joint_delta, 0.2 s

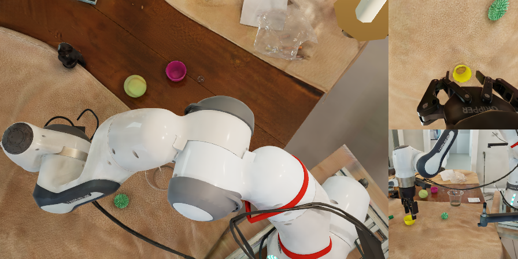R joints 23 38 15 -103 -13 139 -12, 521 389 45, -1 0 -100, -84 54 1, 81. Camera 88 259 1393, 23 -16 -96, -59 -80 0

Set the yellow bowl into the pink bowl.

R506507496510495499509499
